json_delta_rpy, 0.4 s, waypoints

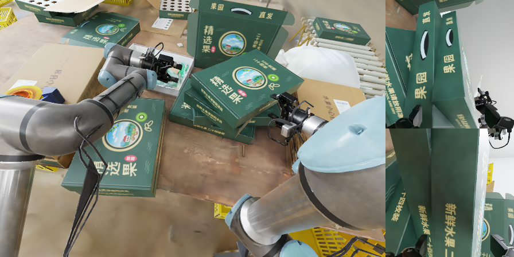R 522 -444 247, 90 25 -36, 32 19 93, 88. L 735 -89 251, -28 -94 -21, -26 -14 96, 87. Camera 77 3 767, 56 -16 -81, -16 -98 8

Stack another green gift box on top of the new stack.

{"right": {"position": {"x": 14.0, "y": -22.9, "z": -2.6}, "rotation": {"roll": 0.1, "pitch": 0.1, "yaw": -3.9}}, "left": {"position": {"x": 24.0, "y": -27.6, "z": -7.8}, "rotation": {"roll": -0.6, "pitch": 0.0, "yaw": -1.9}, "grip": 1.00}}
